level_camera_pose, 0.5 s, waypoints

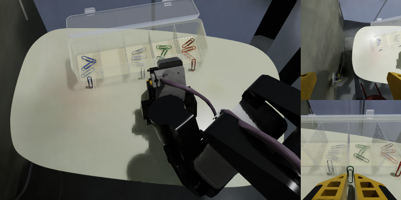R 36 675 313, -18 39 91, 98 -2 20, 7. L -263 385 262, 0 88 48, 100 0 0, 94. Camera 704, 2 93 37, 100 -2 0
R509669328482539591598498520007 L434596315500588548600500500094

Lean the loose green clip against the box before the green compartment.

R510667329484536592598498518004
